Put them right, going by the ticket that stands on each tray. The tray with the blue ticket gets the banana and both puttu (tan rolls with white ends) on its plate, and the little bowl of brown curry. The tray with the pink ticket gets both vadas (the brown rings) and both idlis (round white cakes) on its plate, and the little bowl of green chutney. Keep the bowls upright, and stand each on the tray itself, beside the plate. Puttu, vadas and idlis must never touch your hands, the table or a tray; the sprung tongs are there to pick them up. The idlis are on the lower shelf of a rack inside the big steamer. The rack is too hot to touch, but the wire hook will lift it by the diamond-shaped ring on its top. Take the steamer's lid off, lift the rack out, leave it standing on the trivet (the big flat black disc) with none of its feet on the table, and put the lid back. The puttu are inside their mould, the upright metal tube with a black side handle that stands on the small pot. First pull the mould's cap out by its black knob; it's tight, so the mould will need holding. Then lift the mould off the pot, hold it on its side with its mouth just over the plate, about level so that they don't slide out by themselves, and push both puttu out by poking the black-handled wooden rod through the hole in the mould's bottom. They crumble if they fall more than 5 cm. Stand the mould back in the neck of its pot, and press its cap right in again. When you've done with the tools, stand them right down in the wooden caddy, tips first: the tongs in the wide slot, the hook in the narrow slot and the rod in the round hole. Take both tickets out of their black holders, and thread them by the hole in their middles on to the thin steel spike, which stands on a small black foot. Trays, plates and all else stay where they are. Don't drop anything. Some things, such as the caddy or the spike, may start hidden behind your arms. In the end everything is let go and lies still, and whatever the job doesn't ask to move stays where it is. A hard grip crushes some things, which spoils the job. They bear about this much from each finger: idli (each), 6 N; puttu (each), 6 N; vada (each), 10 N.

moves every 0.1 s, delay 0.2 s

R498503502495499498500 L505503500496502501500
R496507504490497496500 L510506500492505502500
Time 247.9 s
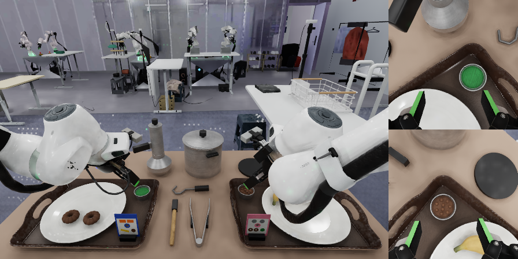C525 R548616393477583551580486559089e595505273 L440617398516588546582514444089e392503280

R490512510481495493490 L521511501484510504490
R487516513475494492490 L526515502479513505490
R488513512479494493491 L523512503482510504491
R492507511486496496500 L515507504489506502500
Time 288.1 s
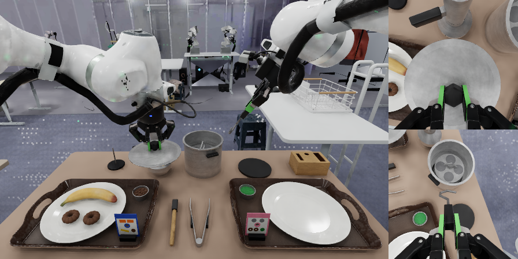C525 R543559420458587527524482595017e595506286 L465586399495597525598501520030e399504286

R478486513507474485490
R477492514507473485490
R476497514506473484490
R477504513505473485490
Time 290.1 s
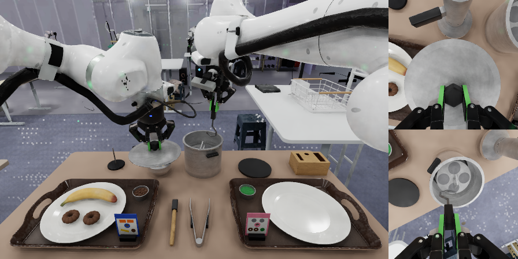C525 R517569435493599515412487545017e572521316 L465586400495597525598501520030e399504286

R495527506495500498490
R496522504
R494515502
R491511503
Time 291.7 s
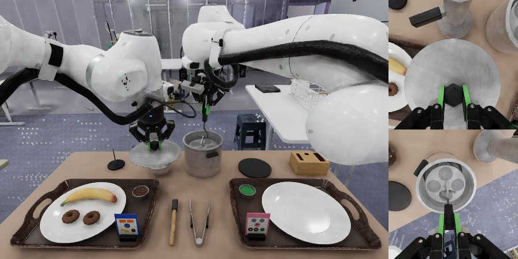C525 R509571439493599514412487545017e567529323 L465586400495597525598501520030e399504286

hold
R499498501
hold
hold
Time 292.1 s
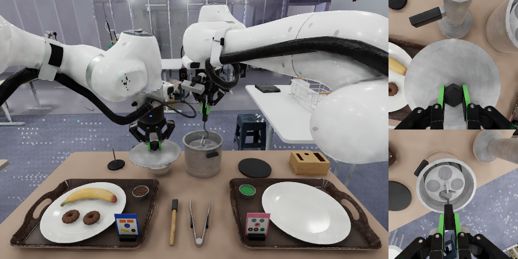C525 R509571439492599514412487545017e567528322 L465586400495597525598501520030e399504286

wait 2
R500496499
R500493499501500500490
R501485497503500501490
R503480496503500501490
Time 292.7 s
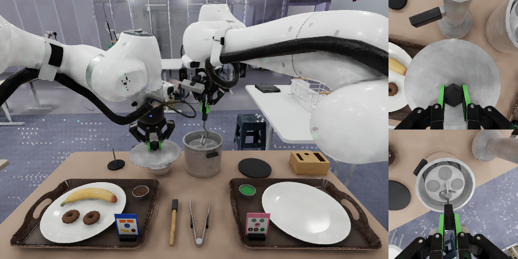C525 R509569439492599515412486545017e568527322 L465586400495597525598501520030e399504286

R504471494504500501490
R504466494505500502490
R504463494505500502490
R506463493505501502490
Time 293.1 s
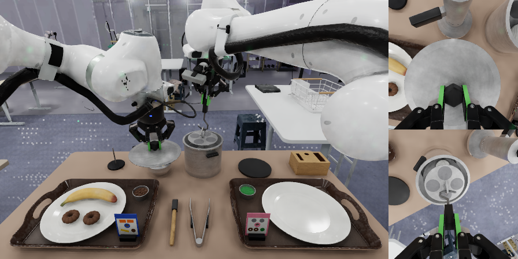C525 R510558438489597521412481544017e570524318 L465586400495597525598501520030e399504286

R511469494504504502490
R515473494504507503490
R523482495502511503490
R528489496501514503490
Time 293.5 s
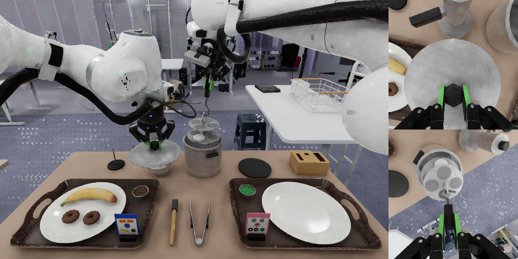C525 R513543435487595528415474547017e573519313 L465586400495597525598501520030e399504286

R535497497499517503490
R538499496499519504490
R541501495499520504490
R539501495499520504490
